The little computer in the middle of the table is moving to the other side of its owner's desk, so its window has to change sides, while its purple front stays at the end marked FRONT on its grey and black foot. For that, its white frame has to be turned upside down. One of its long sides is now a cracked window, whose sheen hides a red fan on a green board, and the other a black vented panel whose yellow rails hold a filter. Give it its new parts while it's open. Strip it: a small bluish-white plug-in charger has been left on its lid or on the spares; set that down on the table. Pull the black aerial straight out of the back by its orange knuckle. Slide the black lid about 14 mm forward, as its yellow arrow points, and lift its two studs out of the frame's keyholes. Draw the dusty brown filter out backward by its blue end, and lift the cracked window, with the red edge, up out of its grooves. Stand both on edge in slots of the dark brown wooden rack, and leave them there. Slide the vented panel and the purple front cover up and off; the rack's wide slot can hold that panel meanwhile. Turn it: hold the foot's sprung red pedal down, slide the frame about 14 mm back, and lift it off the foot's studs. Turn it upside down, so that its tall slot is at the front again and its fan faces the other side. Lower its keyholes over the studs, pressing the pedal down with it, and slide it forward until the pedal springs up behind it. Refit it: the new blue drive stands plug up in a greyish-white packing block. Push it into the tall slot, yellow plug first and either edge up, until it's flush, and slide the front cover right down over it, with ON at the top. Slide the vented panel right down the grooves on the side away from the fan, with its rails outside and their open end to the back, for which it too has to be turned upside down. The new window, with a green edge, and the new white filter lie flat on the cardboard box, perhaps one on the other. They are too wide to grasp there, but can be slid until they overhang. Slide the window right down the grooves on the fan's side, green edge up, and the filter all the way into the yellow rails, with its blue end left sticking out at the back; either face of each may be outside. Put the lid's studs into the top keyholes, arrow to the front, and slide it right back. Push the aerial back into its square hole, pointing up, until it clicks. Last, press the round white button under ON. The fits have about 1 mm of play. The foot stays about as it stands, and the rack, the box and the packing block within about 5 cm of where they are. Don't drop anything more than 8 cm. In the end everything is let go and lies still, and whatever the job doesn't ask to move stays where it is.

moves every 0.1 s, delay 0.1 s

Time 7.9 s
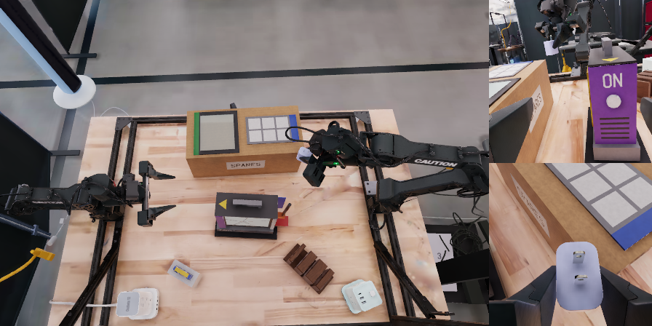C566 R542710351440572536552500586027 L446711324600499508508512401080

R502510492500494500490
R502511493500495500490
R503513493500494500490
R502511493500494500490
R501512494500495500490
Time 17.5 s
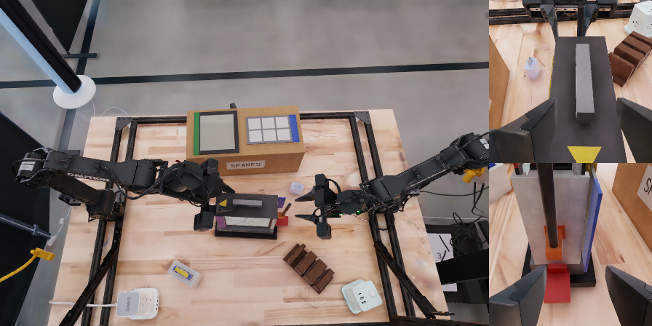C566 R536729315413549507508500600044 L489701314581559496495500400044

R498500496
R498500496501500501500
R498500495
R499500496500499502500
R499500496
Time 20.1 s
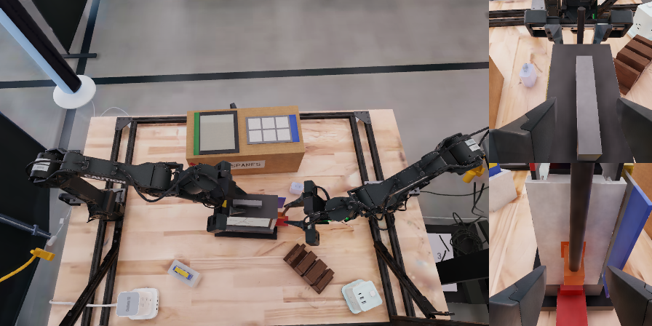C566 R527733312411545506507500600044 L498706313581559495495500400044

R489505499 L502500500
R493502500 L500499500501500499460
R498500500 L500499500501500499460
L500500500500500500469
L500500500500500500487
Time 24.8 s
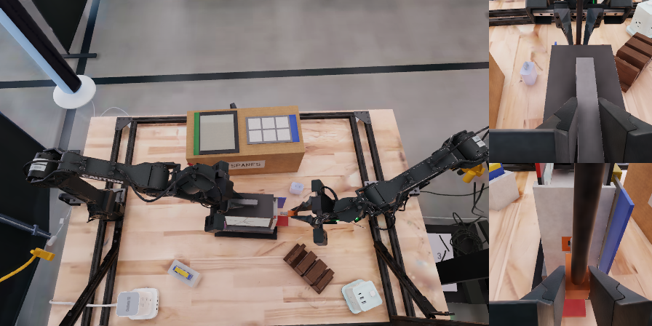C566 R533729311411545506507500600016 L496705314581558495494500400014

L500494500
L500494500
L500496500
L500498500
hold
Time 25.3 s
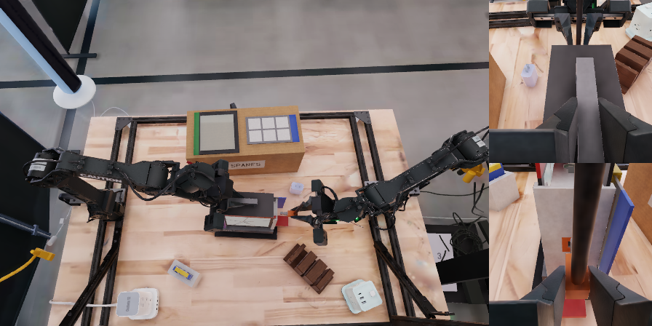C566 R533729311411545506507500600016 L496703314581558495494500400014

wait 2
R506499502 L499494499
R511497504 L499488500
R513496506 L500483500
R511497505 L500485500
R511497505500501499490 L499487500
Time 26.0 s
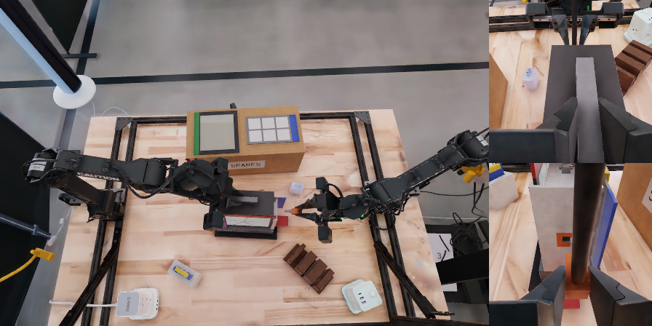C566 R536728313411545506507500600016 L496699314581558495494500400014

R512497505 L498487501
R512496506 L495488503
R511496506 L492489505500498500490
R512497507 L490493507
R512498508501501499490 L489495507500497499490
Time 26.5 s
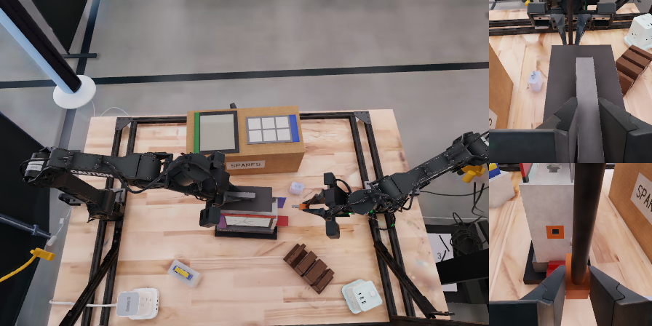C566 R542726316411546507508500600016 L493693315581558496496500400014

R512499508 L488496508
R512498508 L487496508500498500490
R512497508500501500490 L487496508500497500490
R510498507 L490497506
R510499507500501499490 L490498507500498500490
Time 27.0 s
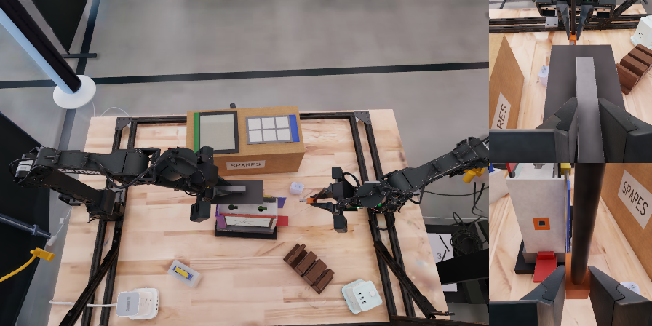C566 R548725320412547509510499600016 L487691318582558500500500400014

R510499509 L488499508500498500490
R511499509500501499490 L487500508500497500490
R511500509 L488501508500497500490
R511500510500501500490 L488500508500497500490
R509500509 L489499507
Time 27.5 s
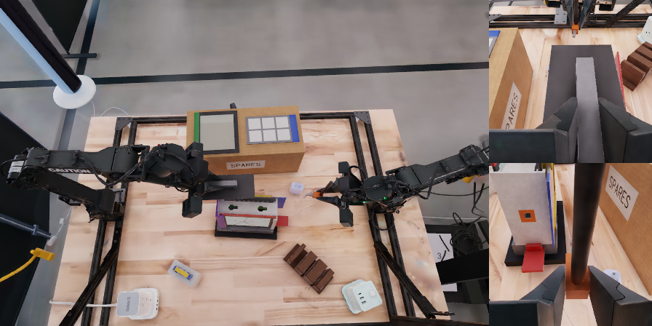C566 R553724325413548511512500599016 L481690322582558503504500400014

R509501508500501499490 L489501507500498500490
R509501509500502499490 L489503507500498500490
R510501511 L488505508500497500490
R509500509500501500490 L489504507
R509502509500501499490 L490505507500498500490
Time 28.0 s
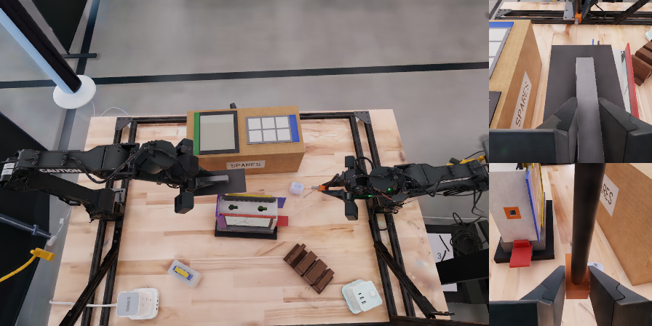C566 R558724330413547512514500599016 L475692326581558507508501400014

R509501510 L490506507500498500490
R509501511500502500490 L490508507500497500490
R508502509 L491507506
R507502510500502499490 L491508506500498500490
R507503511 L491509506
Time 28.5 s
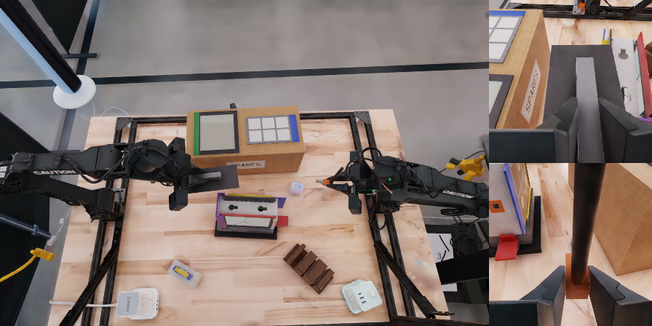C566 R562725335414548515518501598016 L470694329581558510512501401014

R507504512500501499490 L491510506500498500490
R507503510 L492509505
R506504510500501500490 L493509504500498500490
R505505511 L494511504
R504506512500502500490 L494513504
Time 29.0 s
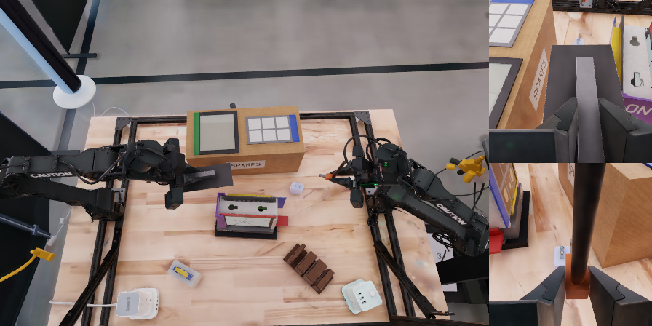C566 R565727341414549517520501598016 L466699331581558512515501401014

R505506512 L494513505500499500490
R505506512500502499490 L494513505500498500490
R504504510 L495510504
R503506509 L496511503
R502507511500501499490 L496512502500499499490
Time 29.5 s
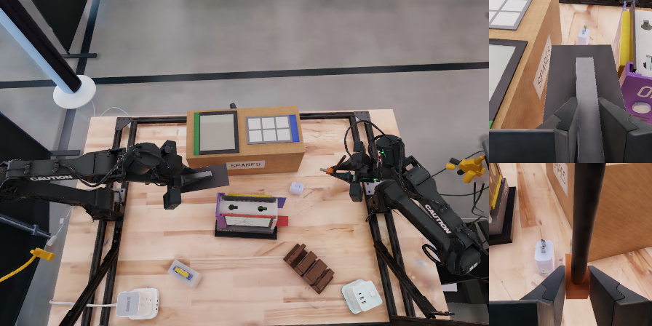C566 R567729347415549520523501597016 L463705333580558514517501401014

R502508512 L496514503
R502507513500502500490 L496514503
R502507513 L496514503
R501507510500501499490 L497512502500499500490
R501507510 L498512502
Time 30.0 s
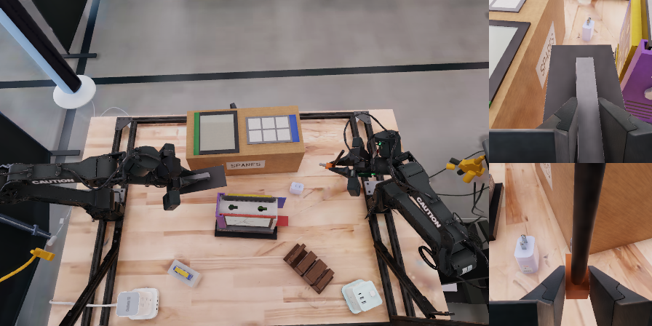C566 R568733353416550522526501597016 L461712335580557515518500402014

R500508511500501500490 L498513501
R499509512 L498514502
R499509511500501500490 L498515501
R499508512 L498515502
R499507510500501499490 L498513502500499500490
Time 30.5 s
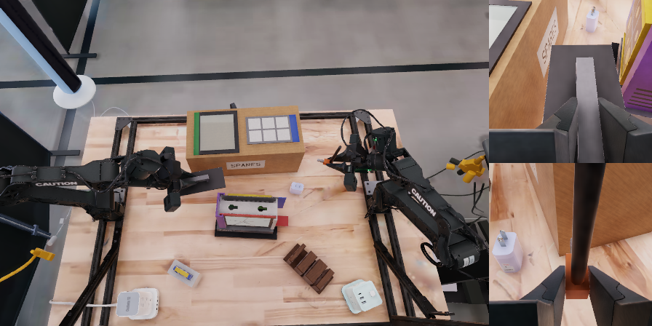C566 R567737359417550523528501596016 L459720336580557516519500402014

R499508509 L499512501
R498509510 L499513500
R497509511 L499515501
R497509511500501500490 L499515501
R497510510 L499515502
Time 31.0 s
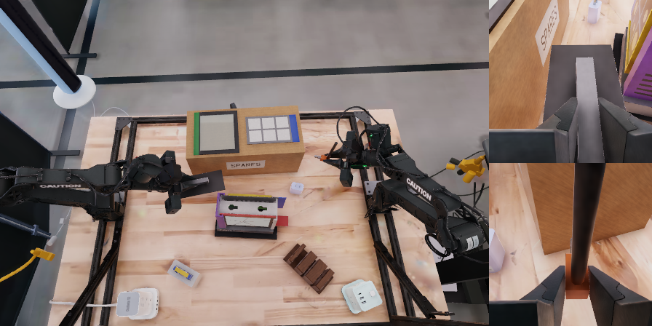C566 R566741363417551524528500596016 L459726336580557517520500402014

R498509509 L499513501
R497508509 L499513501
R496510509500501500490 L499513501
R496509509 L499514500
R496509509 L499514500500499500490
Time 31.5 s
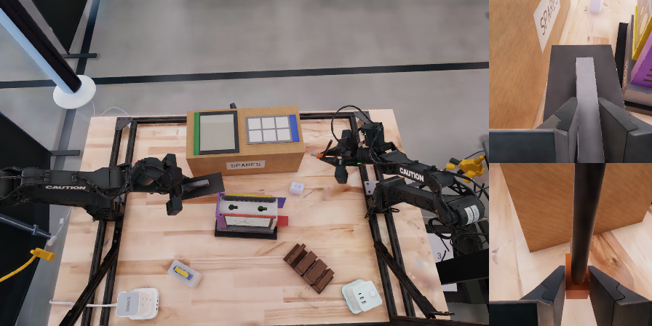C566 R565746368418551525530501596016 L458732337580557517520500402014

R497509508 L499512501
R497508507 L499511501
R498506505 L500509500
R498506505501500500490 L500508500
R498506505 L500508500
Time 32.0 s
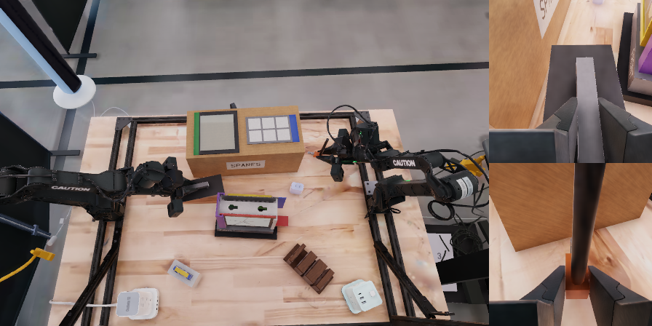C566 R563750371418551525530501595016 L457738337580557518521501402014

R498506504 L500508500
R498505503 L500506500
R499505502 L500505501
R499505501 L500505500
R500505501 L500506500
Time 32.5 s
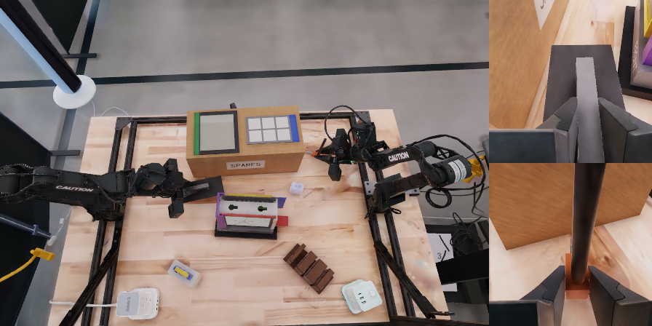C566 R562753373418551525530501595016 L457741337580557518521500402014

R500505501 L500505500
R500505501 L500505500
R499504501 L500504500
R499504500 L500505500
R500505500 L500504500
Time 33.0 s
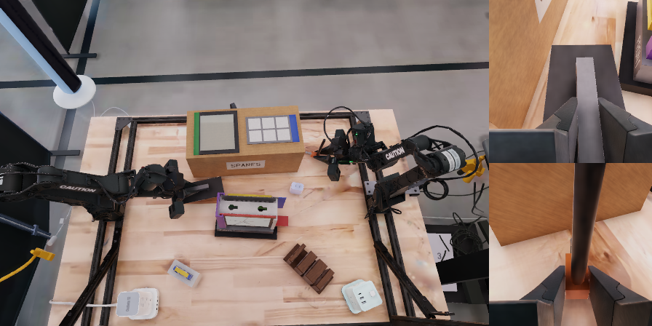C566 R562755373418551525530501595016 L457744337580557518521500402014

R501505500 L500504500
R501505500 L500505500
R500505500 L500506500
R499505500 L500505500
R500503499 L501503500
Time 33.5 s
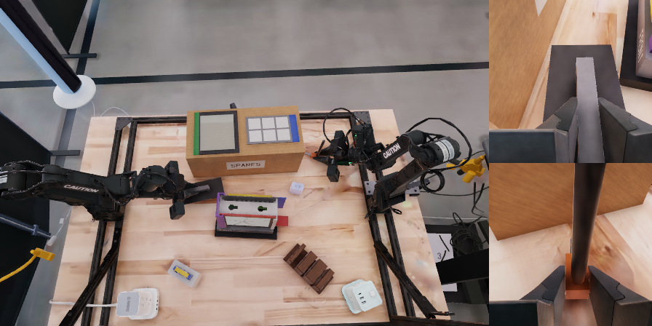C566 R562757374418551525530501595016 L457746337580557518521500402014

hold
hold
hold
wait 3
R500500500500500500529 L500500500500500500531
R500500501501501500529 L500500500500500500531
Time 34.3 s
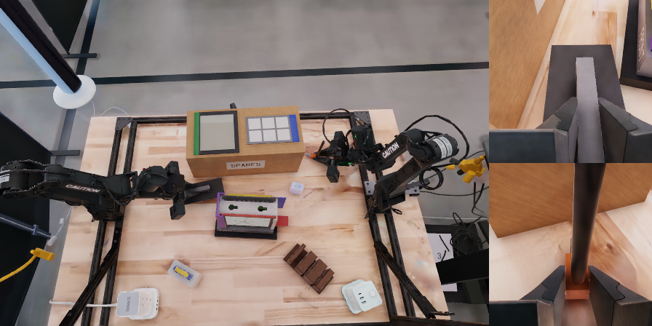C566 R562758373418551525530501595018 L457746337580557518521500402016

R500500500500500500524 L500500500500500500525
R500500500500500500505 L500500500500500500506
hold
L500500500
hold
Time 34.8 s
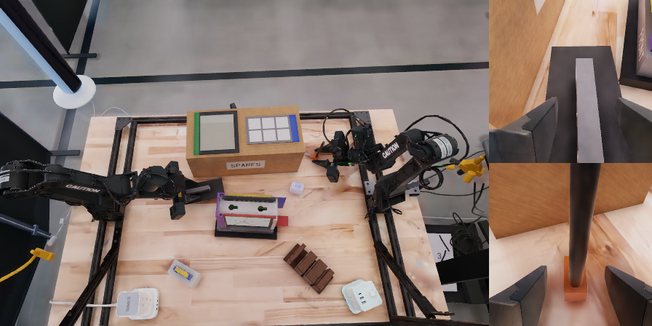C566 R562757374418551526530500595043 L457746337580557518521500402043

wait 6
R505491498 L495490499
R511481496 L489481498
R511482495 L489482498
R507486496 L492487499
R506489495500500499480 L495487499500500500536
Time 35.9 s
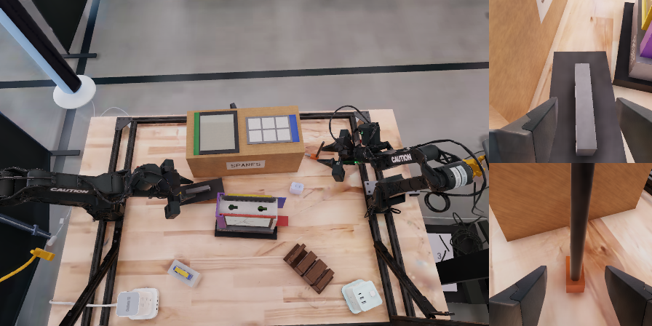C566 R566751372418551526531501595043 L454740336580557517521500402043

R506490493499500499480 L495489498500500500536
R506492491499499499488 L498489496500501500524
R506494489 L501489494500502499506
R505494488500499499500 L504490492500502498500
R504495487499499499500 L505491492500502498500
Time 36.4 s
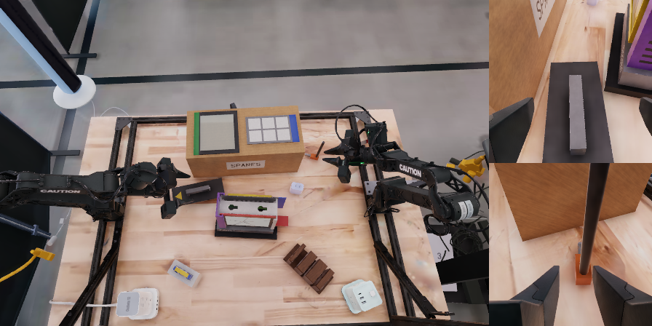C566 R569747368419553525530501595024 L453735334581556516519500402079

R502495487499499498500 L506490493500502498500
R501495488499499498500 L506490493500503499500
R499494488499498498500 L506491492500503499500
R499493488498498498500 L506491491500503498500
R495490484498498496500 L508488489500503497500
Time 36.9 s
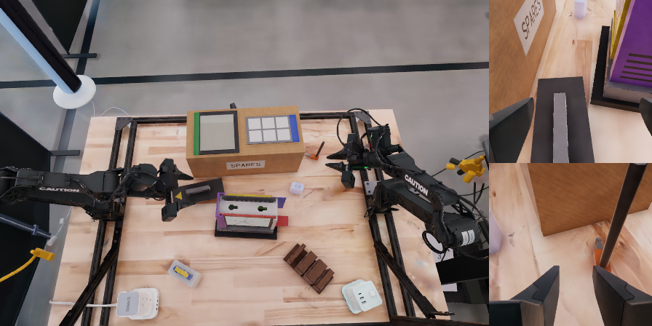C566 R569744361420556521527502596024 L457729330584554511514500401079

R493487480497498495500 L510484487500504497500
R487481476497496494500 L514478482500507496500
R483478474496495493500 L517474478500508495500
R476473470497494491500 L520468473500509494500
R473470468498495490500 L522465470500510494500
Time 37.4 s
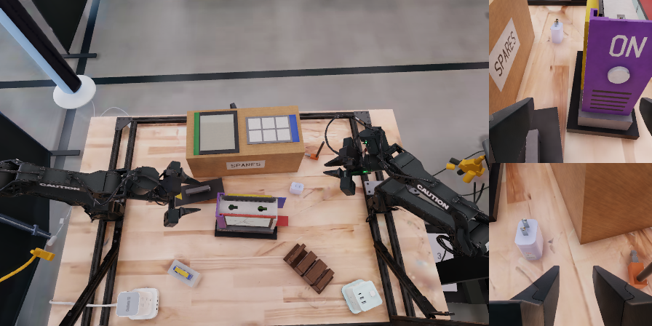C566 R562735348426566512519504598024 L465718321588547501502500400079

R479477476499496494500 L515476482500506496500
R488488487499498496500 L506491493500503498500
R492493491500498497500 L501499498
R491491491 L501498498
R491491492500499498500 L502498498
